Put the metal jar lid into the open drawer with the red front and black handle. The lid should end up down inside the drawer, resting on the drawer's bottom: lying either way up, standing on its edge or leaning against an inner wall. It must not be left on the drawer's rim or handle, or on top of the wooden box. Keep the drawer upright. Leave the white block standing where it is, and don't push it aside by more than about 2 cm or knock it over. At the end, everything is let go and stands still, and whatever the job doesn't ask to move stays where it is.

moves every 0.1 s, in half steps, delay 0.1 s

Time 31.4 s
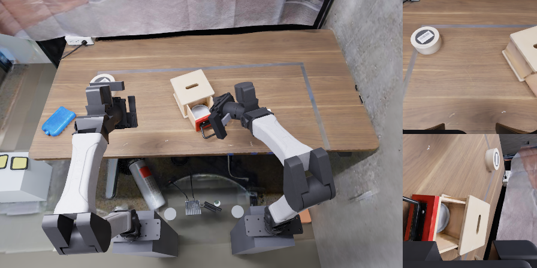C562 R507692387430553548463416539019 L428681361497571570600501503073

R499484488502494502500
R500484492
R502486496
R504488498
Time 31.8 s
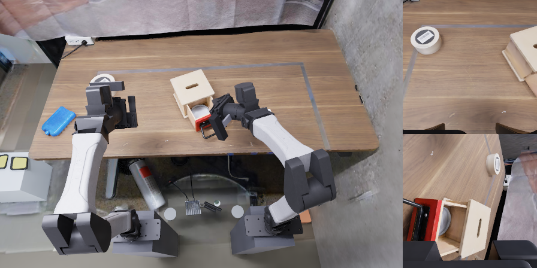C562 R506691385429553546462416539019 L428681361497571570600501503073

R504488498
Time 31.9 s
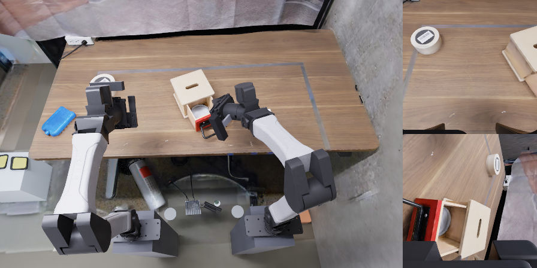C562 R506691385429553545462416539019 L428681361497571570600501503073

done
